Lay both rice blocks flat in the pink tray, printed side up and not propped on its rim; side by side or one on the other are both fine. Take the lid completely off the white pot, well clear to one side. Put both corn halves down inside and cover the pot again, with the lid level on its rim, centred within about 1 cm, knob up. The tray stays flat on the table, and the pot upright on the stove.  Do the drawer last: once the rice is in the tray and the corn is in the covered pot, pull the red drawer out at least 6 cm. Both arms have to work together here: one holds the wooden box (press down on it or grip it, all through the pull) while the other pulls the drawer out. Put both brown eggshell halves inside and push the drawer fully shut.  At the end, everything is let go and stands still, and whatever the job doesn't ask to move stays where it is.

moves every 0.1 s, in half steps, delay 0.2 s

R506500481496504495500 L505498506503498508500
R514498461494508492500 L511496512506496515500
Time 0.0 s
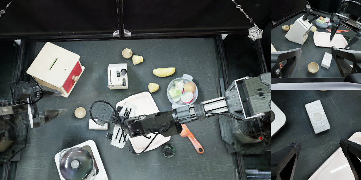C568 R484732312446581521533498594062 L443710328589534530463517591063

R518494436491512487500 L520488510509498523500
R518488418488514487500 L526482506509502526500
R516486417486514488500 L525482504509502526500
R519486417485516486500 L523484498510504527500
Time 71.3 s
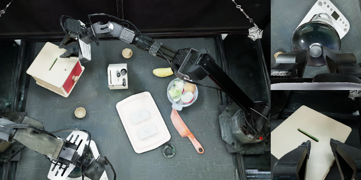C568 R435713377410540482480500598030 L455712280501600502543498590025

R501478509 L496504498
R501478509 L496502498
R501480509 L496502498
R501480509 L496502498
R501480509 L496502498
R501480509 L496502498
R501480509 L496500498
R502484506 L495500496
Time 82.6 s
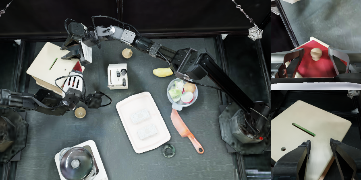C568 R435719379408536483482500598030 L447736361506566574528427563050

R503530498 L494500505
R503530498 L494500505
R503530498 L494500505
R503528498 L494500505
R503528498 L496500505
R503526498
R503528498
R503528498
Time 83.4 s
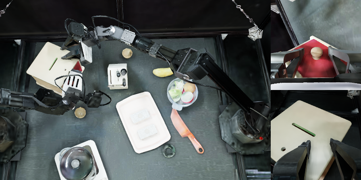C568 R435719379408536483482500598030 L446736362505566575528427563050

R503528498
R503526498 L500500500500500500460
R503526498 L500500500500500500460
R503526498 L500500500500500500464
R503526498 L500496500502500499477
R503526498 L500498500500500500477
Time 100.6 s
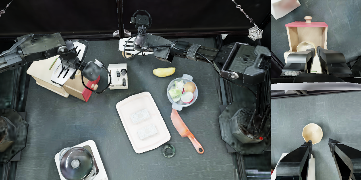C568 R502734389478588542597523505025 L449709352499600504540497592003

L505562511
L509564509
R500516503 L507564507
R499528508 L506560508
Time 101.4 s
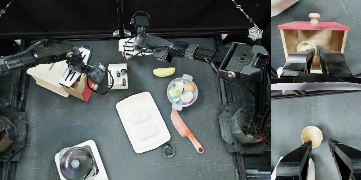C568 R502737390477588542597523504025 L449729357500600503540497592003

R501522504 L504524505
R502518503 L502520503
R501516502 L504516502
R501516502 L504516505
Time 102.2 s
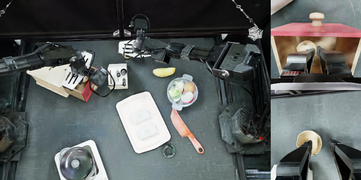C568 R501744392477588542597523504025 L450738358500600503540497592003

R503506500 L502502503
hold
hold
R504502499 L503498500
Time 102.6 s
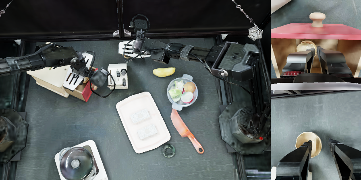C568 R501745392477588542597523504025 L450739359500600503540497592003

R503502498 L501498502
R503502498 L503498500
R503502498
R503502498
R503502498
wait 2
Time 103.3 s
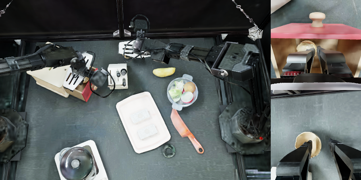C568 R501745392477588542597523505025 L450740359500600503540497592003

hold
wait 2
R498498501500500500475 L501498502500500500514
R498498501500500500475 L501498502500500500512
R498500501500500500489 L502498503500500500508
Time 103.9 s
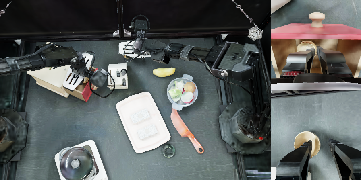C568 R502745392478588542597522504025 L450740359500600503540497591003

L504498502
L504498502
L504498502
L502474499
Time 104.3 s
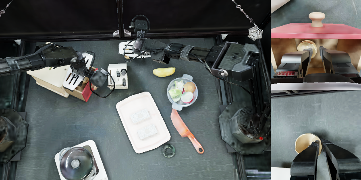C568 R502745392478588541597522504002 L450740359500600502540498591014

L500450497
L502424496
L504408495
L505412494
R499476496 L506404491
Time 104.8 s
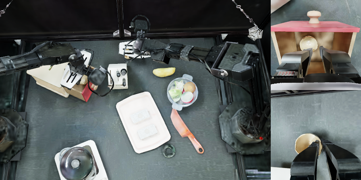C568 R502745392478588541597522504002 L449733358498600501540499591014

R504456492 L506390488
R504428485 L516404481509500496500
R503408483 L527428476515498497500
R502400479 L537444473519498499500
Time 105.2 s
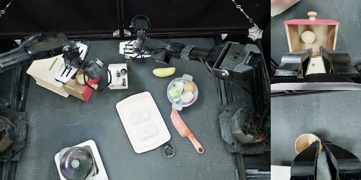C568 R503743391479589541598521504002 L448717356498600502540499592014

R496426481 L529462482513500498500
R478432476502490503499 L538476478523498498500
R463428470504482502499 L550484474533494498500
R465432471502482503499 L552486470530498498500
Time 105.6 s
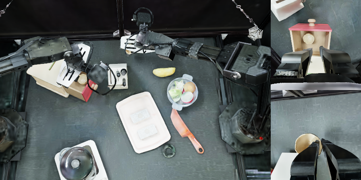C568 R504731389479589541598521504002 L452710352497599510538492592014

R451440466505474504499 L557502466533500498495
R440448464506466501499 L561514471542494500495
R425446458507458503499 L557538474546496499500
R420454454506456501499 L548554478547498501500
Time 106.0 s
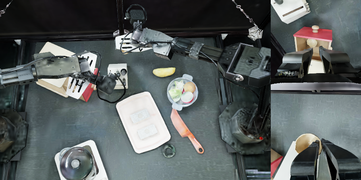C568 R498722386474588539596520518002 L460710347496596528534475591010

R448474469503472500499 L526542491531500502500
R448476469503472500499 L515550504531498502500
R439470467504466499499 L513562515538494502500
R452476471503474500499 L511548509528498502500
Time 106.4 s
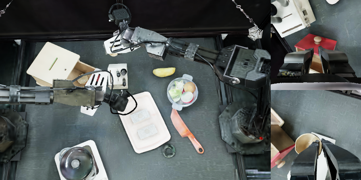C568 R488716380466587536590519540002 L467718344494587550532454583009

R447474464503472500499 L514548509531500502500
R439470463506466501499 L516558518538496502500
R451478469503474500499 L511544515530496503500
R449476463503472500499 L510536510527500503492
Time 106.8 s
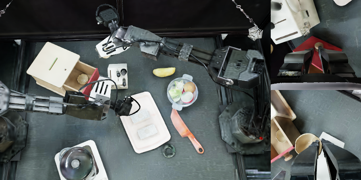C568 R480712377461586532581516556002 L469728347491576565528440575009

R441470459504466499499 L511534515528498502492
R454476467503474500499 L509524509520500500500
R451474456504472502499 L508508501510502500500
R444470449504466502499 L507494500505502496500
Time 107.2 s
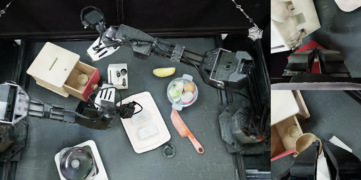C568 R472709373457586526570514570002 L470736349487565575528430565000

R445470431506458501499 L507494500
R457478420503458500499 L506492498
R472484437501472502499 L506492498
R484498450501482502499 L506492498
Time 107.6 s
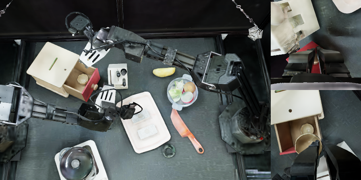C568 R465706368453586521556511582002 L471737350487563576529429564000

R492510459501486502499 L506492498
R496516461500488500499 L506492498
R498506462501490502499 L505494496
R497500472500494503499 L505494496
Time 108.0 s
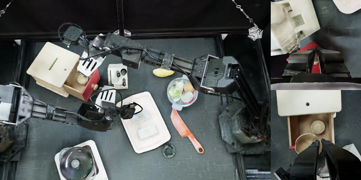C568 R461707360451586515543509590002 L471736350487563577528428564000

R499498481 L502494499
R499496486 L500496500
R499496486 L500496500
R499496486 L501496502
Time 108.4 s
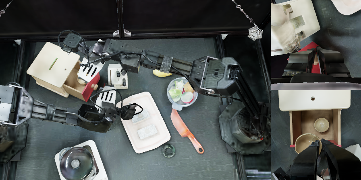C568 R461711357451586514541508591002 L471736350488563577528428563000

R499494486 L501496502
R499490486 L502496499
R501484487 L501496502
R499480486 L502496499
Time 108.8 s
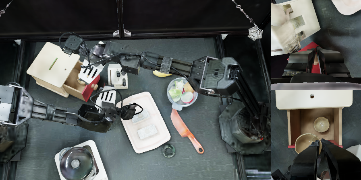C568 R461714357451586514541508591002 L471736350488562577528428563000

R499480486
R499480486 L501496502
R498478487 L502496499
R498476487 L501496502
R499478486 L500496500
R499478486 L500496500
R499478488 L501496502
R498476487 L500496500
R499478486 L501496502
R499478486 L500496500
R498476487 L500496500
R491492487 L501496502
R483510490 L500496500
R477526492 L502496499
R470536492 L502496499
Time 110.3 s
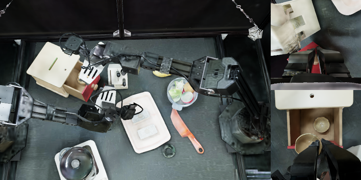C568 R461715357451586514541508591002 L471736350488562577528428563000

R468536493 L500496500
R465536493 L501496502
R465532493 L502496499
R465532493 L500496500
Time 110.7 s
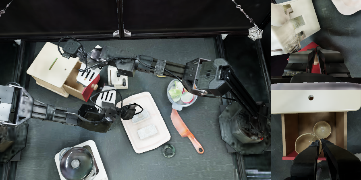C568 R458722358451586514541509591002 L471736350488562577528428563000

R474518491 L500496500
R476512490 L500496500
R477510492
R476512490
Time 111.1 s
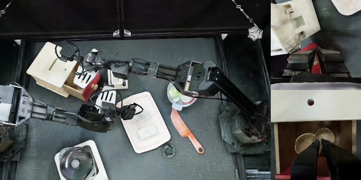C568 R453730359451586514541509591002 L471736350488562577528428563000

R480504490
R482502488
R483500487
R483500487
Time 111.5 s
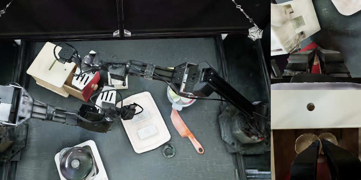C568 R451734360451586514541509591002 L471736350488562577528427563000

R483502490
R483500490
R485496489
R489492488
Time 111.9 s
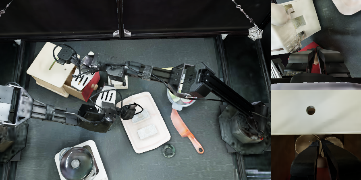C568 R449737360451586514541509591002 L471736350488562577528427563000

R491488487
R491486487
R491486487
R492486486
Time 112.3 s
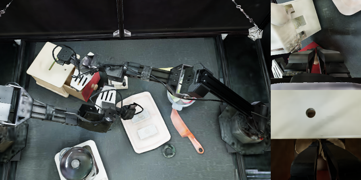C568 R449738360451586514541509591002 L471736350489562577528427563000

R492486486
R492484486
R492486486
R492484486
R492484486
R492484489
R492484486
R492486486
R492484486
R492486486
R492484486500498503514
R492486486500498503513
R492486486500498503509
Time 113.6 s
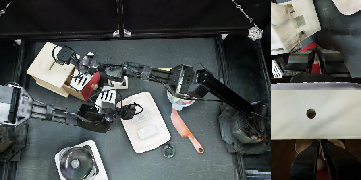C568 R448738360451586514541509591002 L471736350488562577528427563000

R492486486
R492486486
R493484487
R504468485
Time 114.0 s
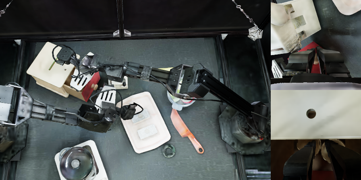C568 R448738360451586514541509591013 L471736350488562577528427563000

R516448481
R526418479
R532398479500498507500
R530404481500498507500
R533408481
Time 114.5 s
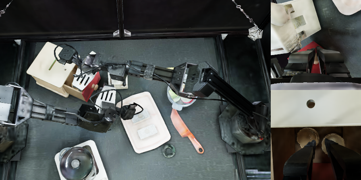C568 R452733359452587513541508591013 L471736350488562577528427563000

R536408482
R534410483
R533412498500500503511 L494500502
R531412512500500503511 L487500507
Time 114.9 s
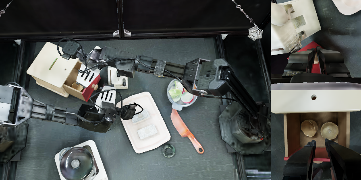C568 R458721357451586513540509591013 L471736350488562577528427563000

R527416517500500503507 L484500509
R519420543501502504526 L481498511
R512424561502502506525 L479498515
R507432569500502507514 L479498515
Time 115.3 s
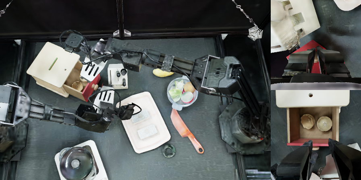C568 R462712358452587513539508592024 L470736350489563577528428563000

R507478561499502506516 L465500520
R505520548500500503514 L451500528
R500522524498500501508 L443502534
R498514504 L443500534
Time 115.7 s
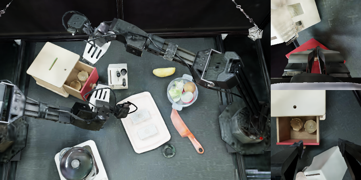C568 R465703369450586514540508591055 L466736351489563577528427563000

R498504494 L460502524
R499498491 L465502520
R497492492 L465502520
R499494496 L464502521
